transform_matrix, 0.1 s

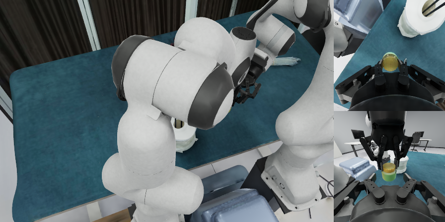R 301 -160 126, -43 84 -32, 89 45 -1, 85. L 279 -122 142, 0 0 -100, 76 65 0, 43. Camera -256 300 1055, 52 -18 -84, -34 -94 0
right matrix: -0.136 0.891 -0.433 0.301 0.291 0.453 0.842 -0.160 0.947 -0.012 -0.321 0.126; gripper: 0.085
left matrix: -0.655 0.756 -0.001 0.279 0.756 0.655 0.001 -0.122 0.002 0.000 -1.000 0.142; gripper: 0.043

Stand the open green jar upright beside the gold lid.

right matrix: -0.149 0.893 -0.425 0.283 0.308 0.450 0.838 -0.135 0.940 -0.006 -0.342 0.112
left matrix: -0.655 0.756 -0.002 0.279 0.756 0.655 0.002 -0.122 0.003 0.000 -1.000 0.141; gripper: 0.003
